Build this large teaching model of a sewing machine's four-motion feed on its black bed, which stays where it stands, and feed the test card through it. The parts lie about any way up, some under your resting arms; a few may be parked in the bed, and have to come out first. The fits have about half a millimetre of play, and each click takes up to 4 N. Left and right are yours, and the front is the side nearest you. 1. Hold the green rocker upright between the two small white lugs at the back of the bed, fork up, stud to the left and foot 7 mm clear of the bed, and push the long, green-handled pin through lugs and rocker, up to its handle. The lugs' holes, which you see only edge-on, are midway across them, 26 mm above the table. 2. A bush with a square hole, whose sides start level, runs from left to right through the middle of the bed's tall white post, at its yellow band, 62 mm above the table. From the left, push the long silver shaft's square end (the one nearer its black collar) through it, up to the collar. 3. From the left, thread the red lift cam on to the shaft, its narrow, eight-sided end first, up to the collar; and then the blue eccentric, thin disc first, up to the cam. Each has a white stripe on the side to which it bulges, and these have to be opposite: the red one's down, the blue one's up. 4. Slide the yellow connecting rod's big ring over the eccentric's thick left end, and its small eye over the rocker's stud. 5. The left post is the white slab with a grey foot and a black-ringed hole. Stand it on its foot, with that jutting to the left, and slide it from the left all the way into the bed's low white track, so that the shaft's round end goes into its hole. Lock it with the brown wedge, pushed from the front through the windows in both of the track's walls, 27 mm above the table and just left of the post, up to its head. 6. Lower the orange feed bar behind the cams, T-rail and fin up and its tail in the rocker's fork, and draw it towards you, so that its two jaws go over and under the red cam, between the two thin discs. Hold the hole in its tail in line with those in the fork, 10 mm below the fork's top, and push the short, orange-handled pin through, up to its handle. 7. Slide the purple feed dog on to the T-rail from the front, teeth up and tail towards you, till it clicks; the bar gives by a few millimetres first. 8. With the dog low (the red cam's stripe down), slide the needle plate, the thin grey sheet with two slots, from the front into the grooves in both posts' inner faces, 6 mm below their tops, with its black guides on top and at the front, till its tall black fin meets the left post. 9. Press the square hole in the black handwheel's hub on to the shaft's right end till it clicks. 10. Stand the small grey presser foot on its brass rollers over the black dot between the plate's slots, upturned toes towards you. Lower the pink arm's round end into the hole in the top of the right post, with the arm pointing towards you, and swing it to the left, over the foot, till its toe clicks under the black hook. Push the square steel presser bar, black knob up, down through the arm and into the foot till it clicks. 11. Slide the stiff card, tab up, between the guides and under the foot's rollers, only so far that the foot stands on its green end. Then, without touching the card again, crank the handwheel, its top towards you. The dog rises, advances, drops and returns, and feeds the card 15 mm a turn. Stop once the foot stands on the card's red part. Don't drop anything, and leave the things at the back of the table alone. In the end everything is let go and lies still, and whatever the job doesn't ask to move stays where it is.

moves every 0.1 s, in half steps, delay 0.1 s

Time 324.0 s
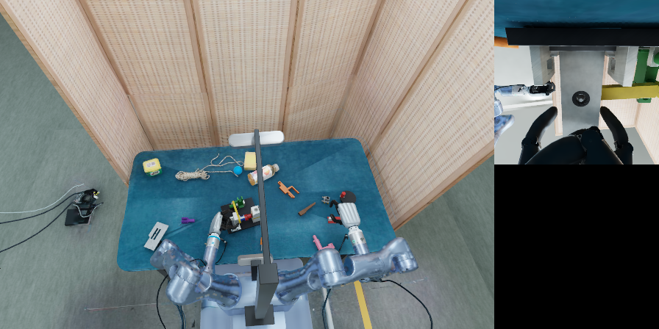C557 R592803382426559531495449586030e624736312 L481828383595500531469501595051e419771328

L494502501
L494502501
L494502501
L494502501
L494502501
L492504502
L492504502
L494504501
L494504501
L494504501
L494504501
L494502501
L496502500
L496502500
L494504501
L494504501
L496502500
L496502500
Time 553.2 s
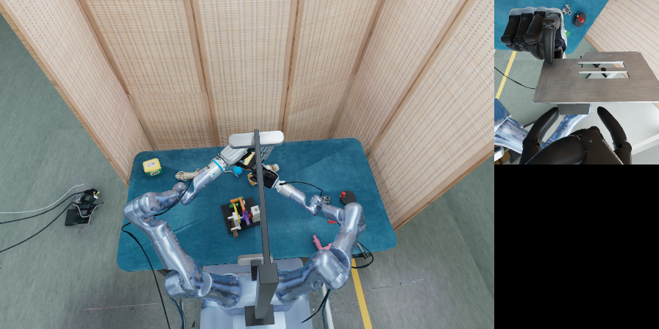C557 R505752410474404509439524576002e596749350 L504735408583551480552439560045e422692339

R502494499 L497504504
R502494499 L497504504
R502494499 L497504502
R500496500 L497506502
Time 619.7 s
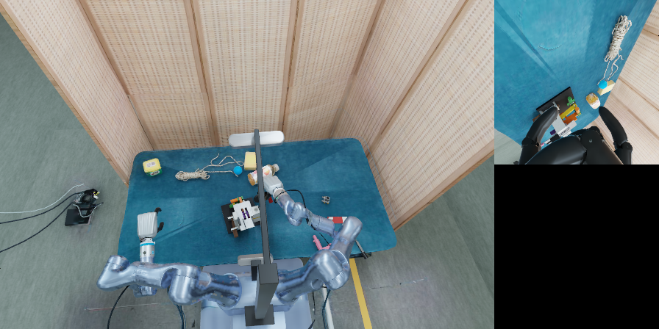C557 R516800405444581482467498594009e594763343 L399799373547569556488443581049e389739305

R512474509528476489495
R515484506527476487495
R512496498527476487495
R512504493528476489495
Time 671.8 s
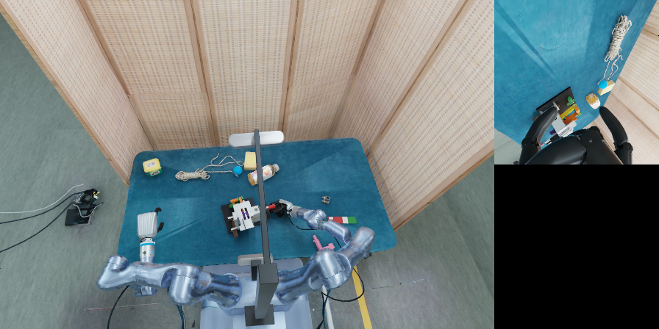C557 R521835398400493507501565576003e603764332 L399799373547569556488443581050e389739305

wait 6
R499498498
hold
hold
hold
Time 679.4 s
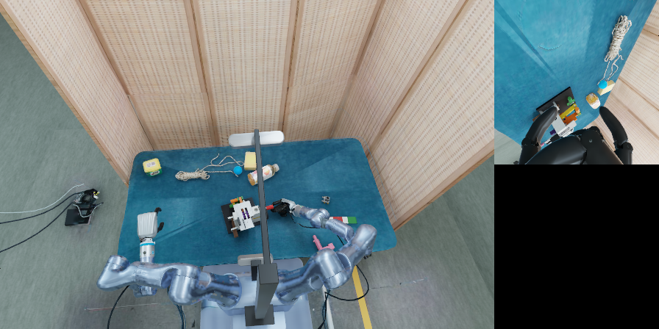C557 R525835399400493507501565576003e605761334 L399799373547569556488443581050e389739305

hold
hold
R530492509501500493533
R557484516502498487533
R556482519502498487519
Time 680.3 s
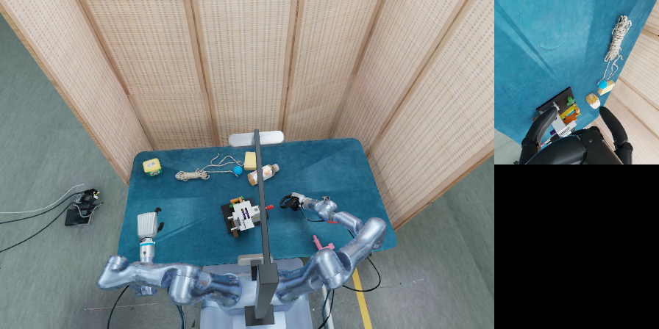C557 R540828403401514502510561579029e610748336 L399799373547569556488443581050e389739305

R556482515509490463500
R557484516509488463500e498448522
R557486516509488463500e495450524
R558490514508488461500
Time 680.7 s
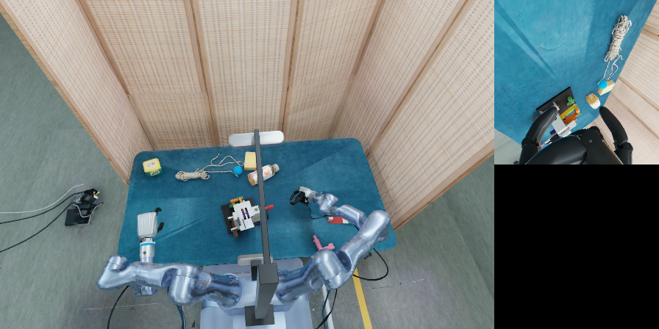C557 R552825406408539497519552583029e611739340 L399799373547569556488443581050e389739305

R556492515508490461500
R556492515509490463500
R556492515509488463500
R558494514508490461500
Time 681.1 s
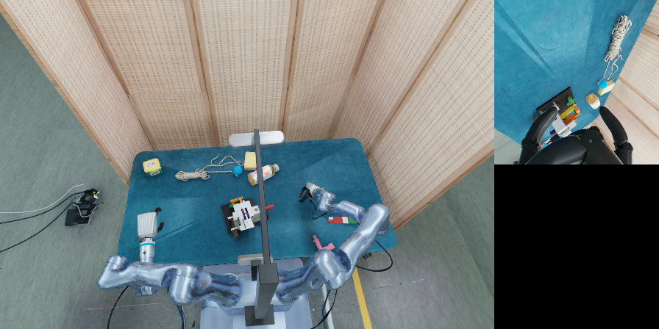C557 R563823408422562493525541588029e609733343 L399799373547569556488443581050e389739305

R556494515508490461500
R556496515509488463500
R557496516509488463500
R556498515509490463500e483492519
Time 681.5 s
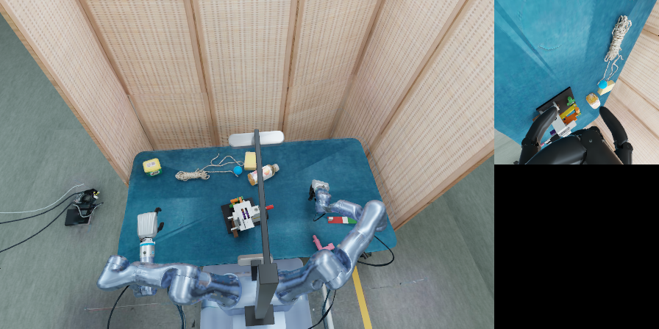C557 R577822412445583493528527592029e607731346 L399799373547569556488443581050e389739305

R552500515509490463500e481496520
R553500514508488461500
R554504516509488463500
R554508516509488463500
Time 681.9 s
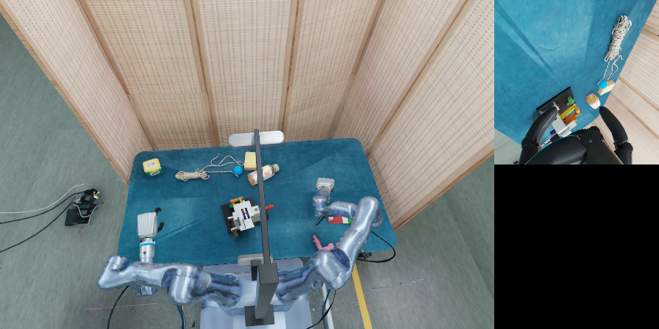C557 R587823414466594495527515595029e604731349 L399799373547569556488443581050e389739305

R553518514507490464500
R545524511508490468500e472522520
R530520509506492478500e472510520
R517520509503494485500
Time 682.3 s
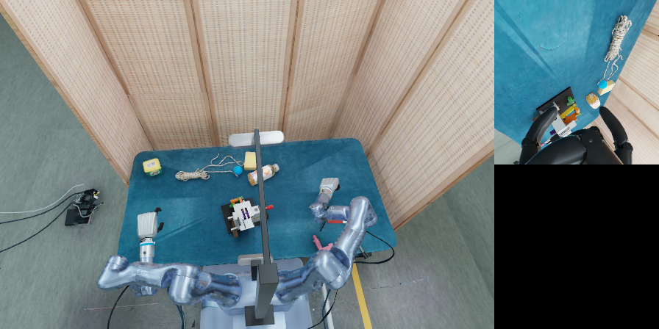C557 R598827416489599498523504597029e600736351 L399799373547569556488443581050e389739305

R510524506501496490500
R505526502501496493500
R505522502502498495500e471504518
R505518502502498495500e467496523
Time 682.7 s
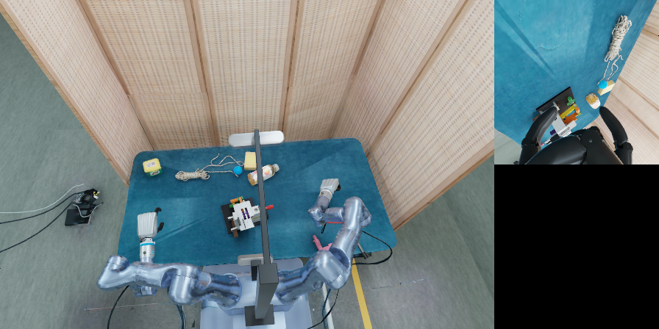C557 R601831417496600500521501598029e597740353 L399799373547569556488443581050e389739305

R502512503501496493500
R501514502
R501514502501498497500
R504514500e470500516
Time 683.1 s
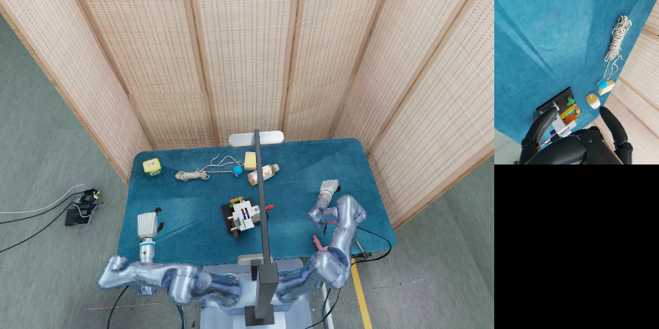C557 R602834418500600500520500598029e592740355 L399799373547569556488443581050e389739305

R500510500e465492519
hold
R496502500
R497502499
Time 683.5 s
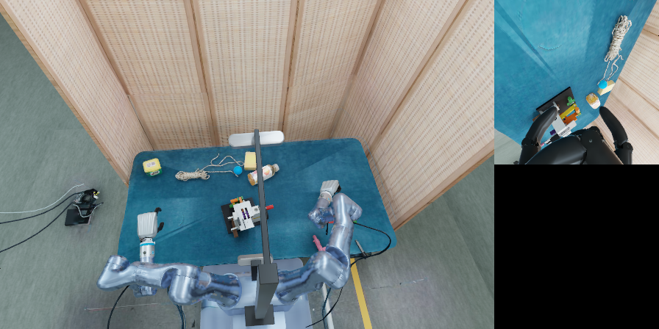C557 R603835418500600501520499598029e589740357 L399799373547569556488443581050e389739305

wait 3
R497506499
R497512499
R497518499e474508510
R499518498e468506513
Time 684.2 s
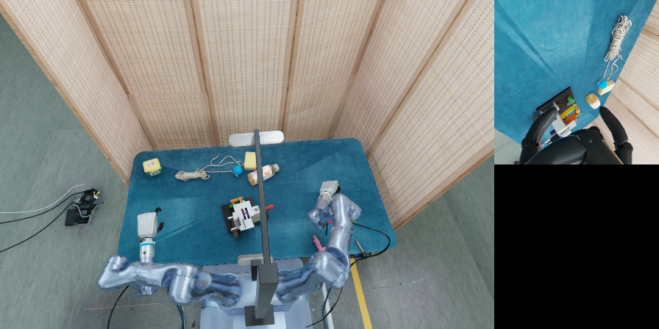C557 R603837418499600501520499598029e587741358 L399799373547569556488443581050e389739305

R496514500
R497514499
R497516499
R499516498e473510508
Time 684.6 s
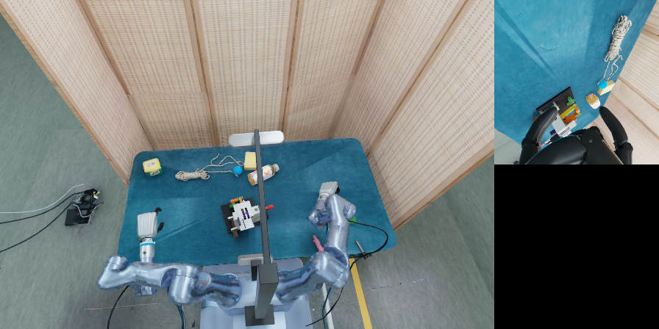C557 R603839418500600501520499598029e584742359 L399799373547569556488443581050e389739305

R497516499e466508510
R496512500
R497514499
R497516499
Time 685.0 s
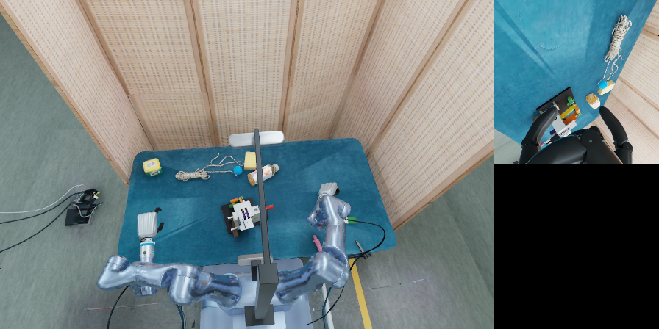C557 R603842418500600501520499598029e580743360 L399799373547569556488443581050e389739305

R499514498e477510504
R498508497e478504505
hold
hold
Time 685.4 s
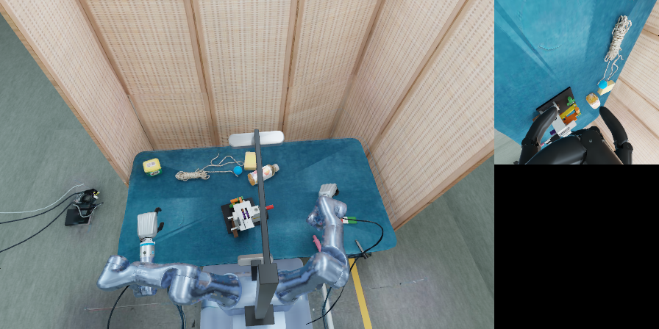C557 R603844418500600501520499598029e577745360 L399799373547569556488443581050e389739305

hold
hold
R497502499501500497467
R498502501501500497467
R498500501500498500488
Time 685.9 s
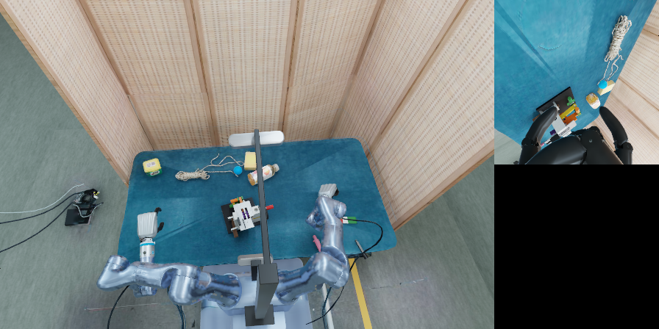C557 R602844418501600501520499598017e577745360 L399799373547569556488443581050e389739305

R500500500498498501488
R502500499500500500488
hold
hold
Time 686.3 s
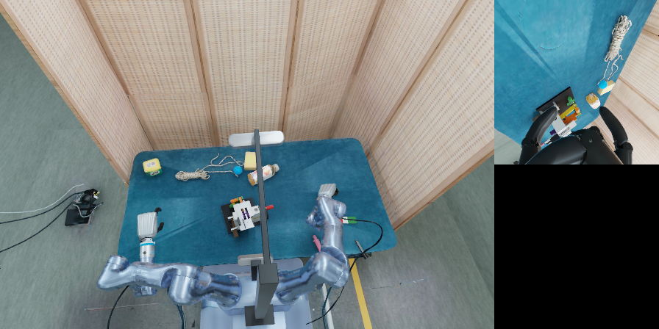C557 R602844418501600501519499598017e577745360 L399799373547569556488443581050e389739305

hold
hold
hold
hold
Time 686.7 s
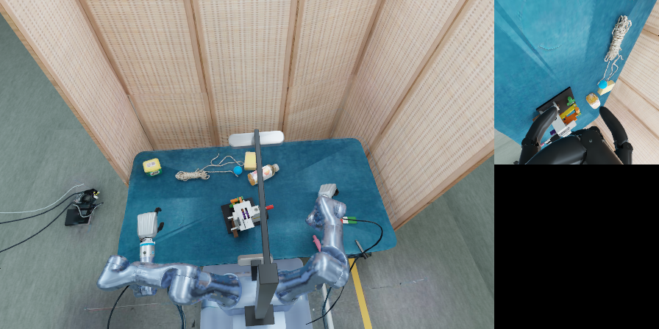C557 R602844418501600501519499598017e577745361 L399799373547569556488443581050e389739305

hold
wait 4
R500478500
R500454500
R497424504497498499490
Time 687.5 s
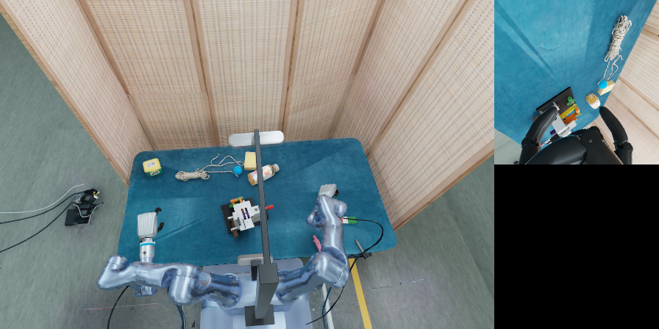C557 R602842417501600500519500598017e577742361 L399799373547569556488443581050e389739305

R495410498493496499490e486398517
R483424486483490498490e478394510
R477444471472484495490
R469458465466482496490
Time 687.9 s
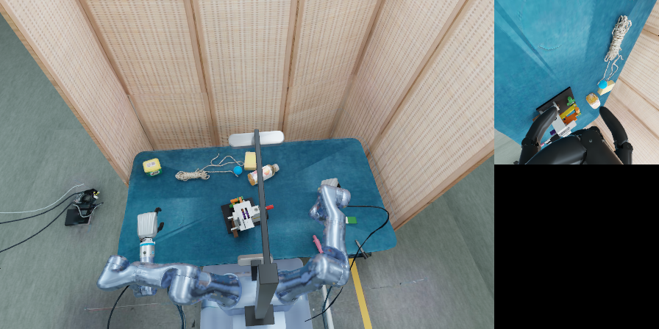C557 R600827414502599490514509599017e575724363 L399799373547569556488443581050e389739305

R470458466467482498490
R465464467470482499490
R462470464470480500490
R456480465471476502490
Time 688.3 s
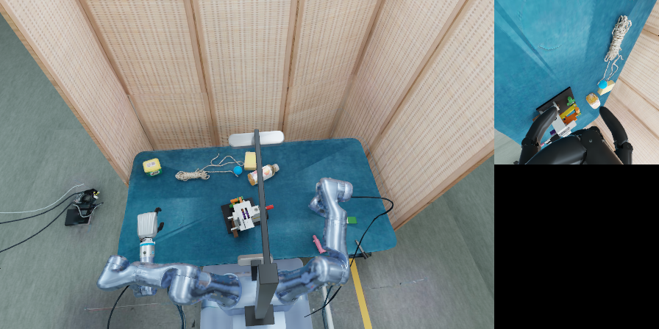C557 R592819406508593465499535594017e571707360 L399799373547569556488443581050e389739305

R455486468472474504490
R452492467472474504490
R451492470475474505490
R446492473477470508490
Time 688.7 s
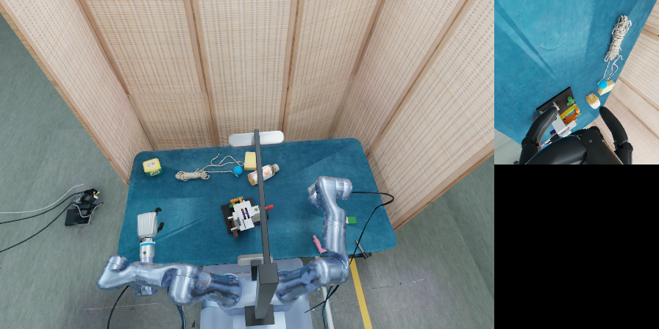C557 R582818399514585450481552583017e568699358 L399799373547569556488443581050e389739305

R444492474479468507490
R442492477482468508490
R438492479483466510490
R438490484486466512490
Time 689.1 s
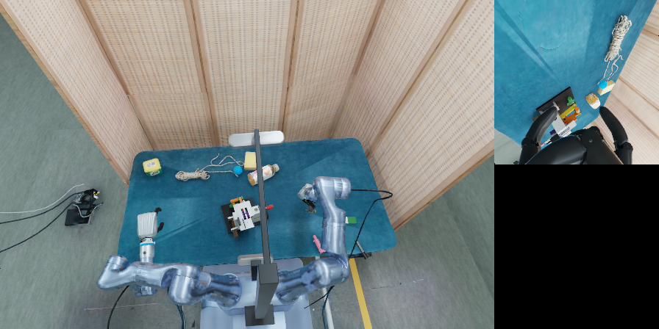C557 R572817395521579443463560570017e566695356 L399799373547569556488443581050e389739305

R436490483489466513490
R437490485491466512490
R435490486492464514490
R431490488495464516490
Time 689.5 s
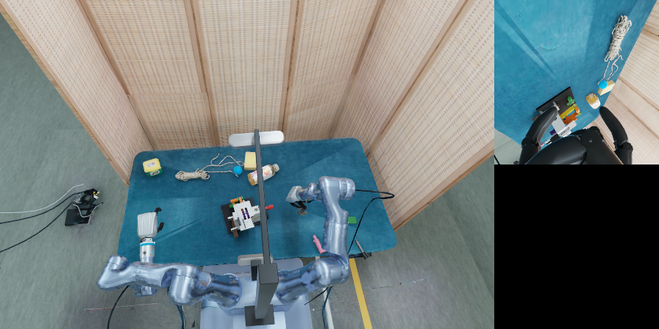C557 R559815391528577443442561553017e569693355 L399799373547569556488443581050e389739305

R432490489495466516490
R433488491498466517490
R432488492501466518490
R432488492501468518490
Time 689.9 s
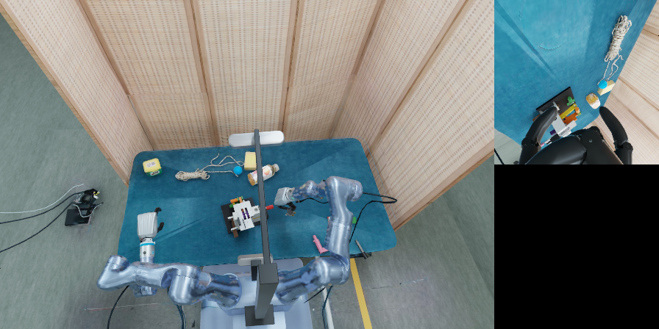C557 R545813390533580449423554535017e574695354 L399799373547569556488443581050e389739305

R431486495503468519490e515512503
R431486495506468519490
R426484491504474523490
R431484495507470521490
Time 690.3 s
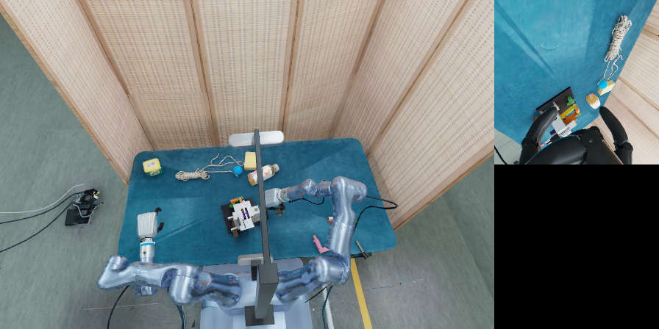C557 R529810389532587462410540515017e580699355 L399799373547569556488443581050e389739305

R432486497510470522490
R432490497512470521490
R434494496513472523490e515540510
R436496496514474524490
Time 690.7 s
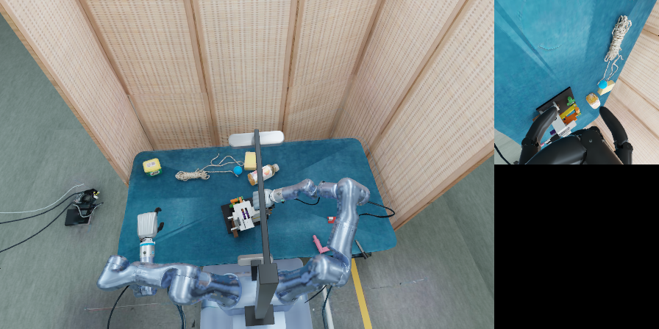C557 R515808389526594478403526496017e584707357 L399799373547569556488443581050e389739305

R435498495509478525490
R437500498515476524490
R438502496517476523490
R463502495508486514490
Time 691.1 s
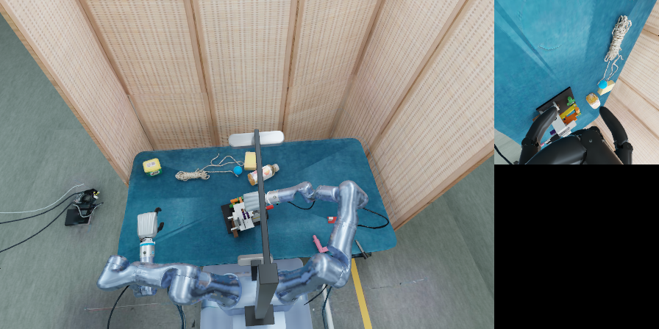C557 R504807389514599490402512483017e587716358 L399799373547569556488443581050e389739305

R469504497507488512490
R463504500510486515490
R462504494509486516490
R477500496506490510490e490514506
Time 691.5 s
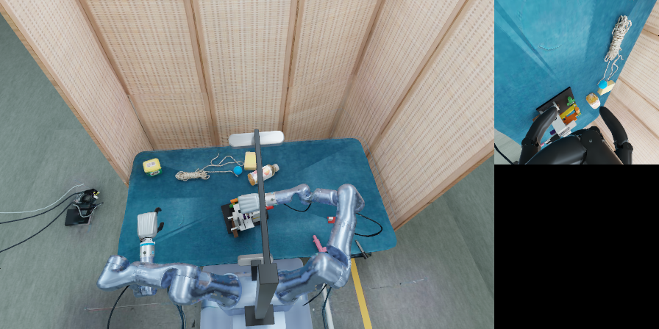C557 R497808389504600497403503475017e587725359 L399799373547569556488443581050e389739305

R489510497503496505490e487506505
R494516497
R496518497
R497516499500498500490
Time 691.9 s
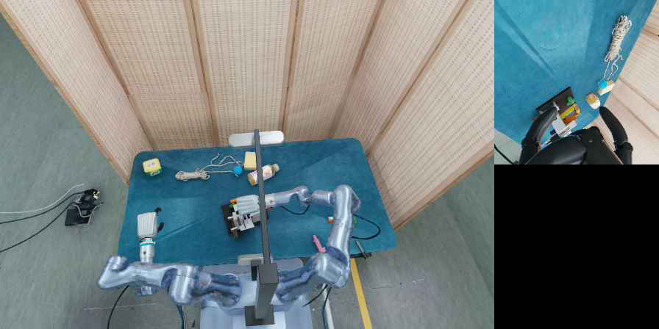C557 R494810389500600499404500472017e586728360 L399799373547569556488443581050e389739305

R499516498
R498514497503496501490
R498514497
R498510497
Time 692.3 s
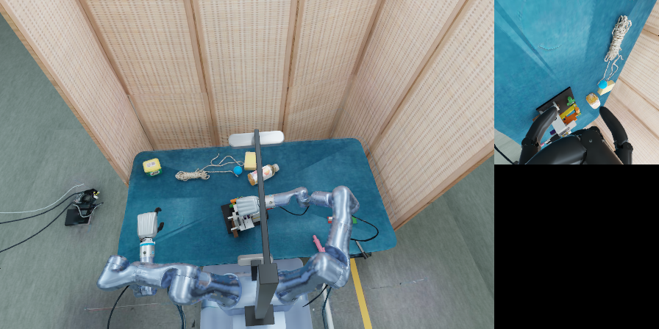C557 R494813389500600500404500471017e585731360 L399799373547569556488443581050e389739305

R499504498
hold
hold
hold
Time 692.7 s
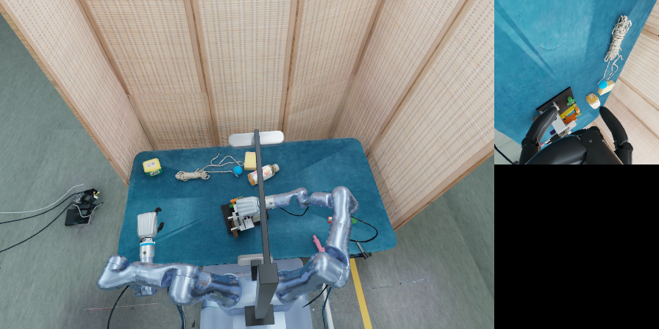C557 R494814389500600501404500471017e585732360 L399799373547569556488443581050e389739305

R499502498501498502490
R499506498
R500504500
hold
hold
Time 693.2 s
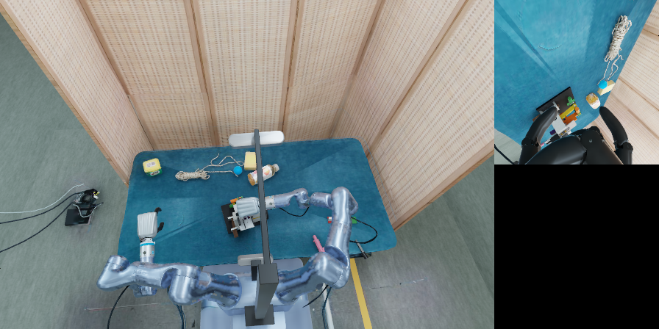C557 R494815389499600501405500470017e585733360 L399799373547569556488443581050e389739305

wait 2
R499500498
R500502500
R500504500
R500504500
R501504497
R502504499
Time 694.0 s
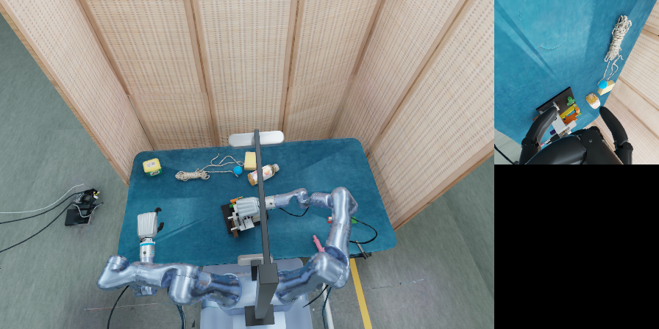C557 R493815389499600501405500470017e585733360 L399799373547569556488443581050e389739305

R500504500
R500506500
R500500500
R500500500
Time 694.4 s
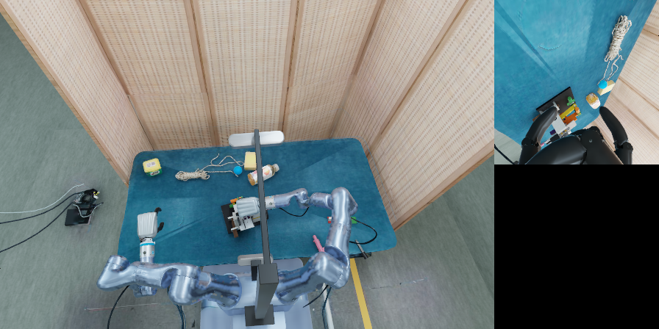C557 R493816389499600501405499470017e585734360 L399799373547569556488443581050e389739305

hold
hold
hold
hold
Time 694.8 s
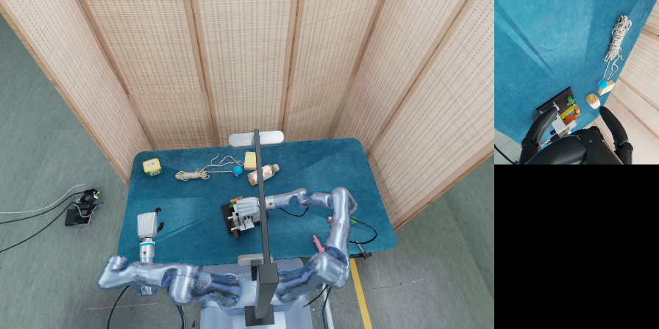C557 R493816389499600501405499470017e585734360 L399799373547569556488443581050e389739305

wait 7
R502500499
R503502498
hold
hold
hold
hold
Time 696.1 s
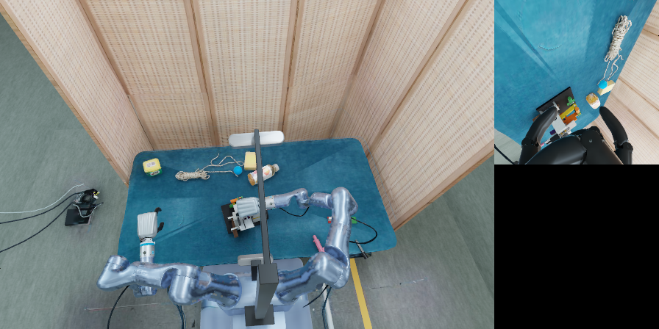C557 R494816389499600501405499470017e585734360 L399799373547569556488443581050e389739305

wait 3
R501502502500500500523
R501502502500500500523
R500502500500500500515
R496498497501500502505
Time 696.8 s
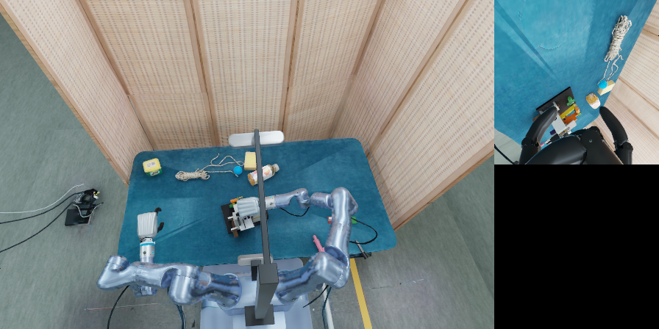C557 R494816389499600501405500470028e585734360 L399799373547569556488443581050e389739305

R496498497
R496496497
R496496497
R495496498
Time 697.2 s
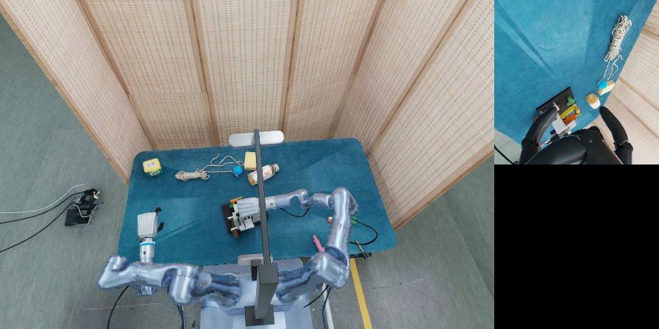C557 R494816389499600501405500470029e585734360 L399799373547569556488443581050e389739305

R496496500
R496496500
R496496500
R496496500
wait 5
R500472500500500500506
R500444500500500500506
R525444495498510501500
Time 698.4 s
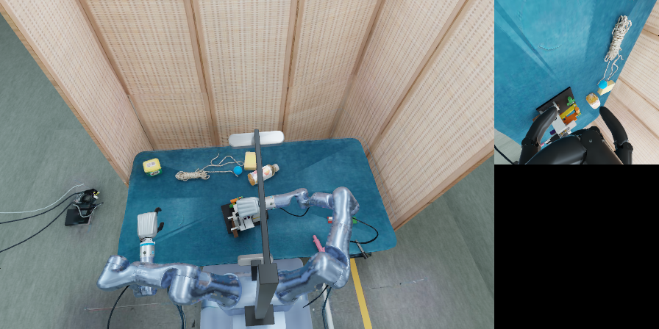C557 R494810389499600501405499470032e588731359 L399799373547569556488443581050e389739305

R551462488497520502500
R569494484496528500500
R572514485496530500500
R566522484494528501500
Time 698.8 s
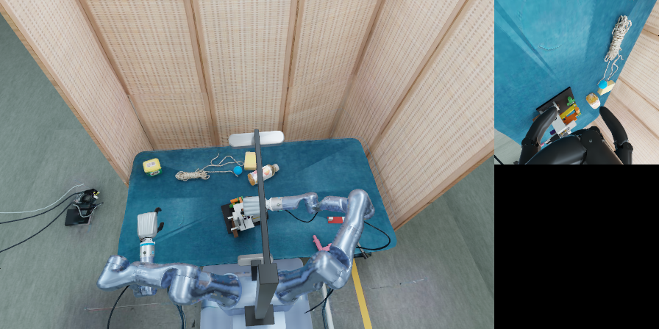C557 R504807385497600499401497485032e600729351 L399799373547569556488443581050e389739305

R564520483494528501500
R566520479494528501500
R562520479494526501500
R563520481494526501500
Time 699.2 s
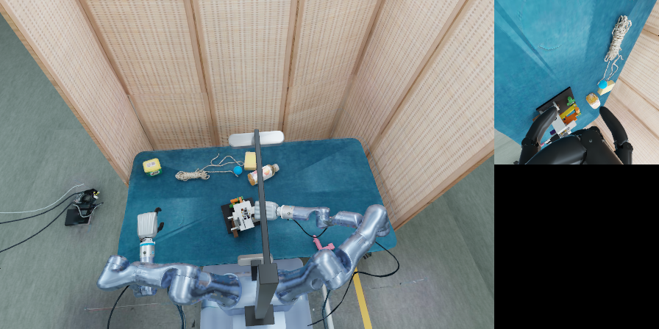C557 R515810381496600497400496502032e611735340 L399799373547569556488443581050e389739305

R564520478495528503500
R560520480495526503500
R560520480495526503500
R565520477496528500500
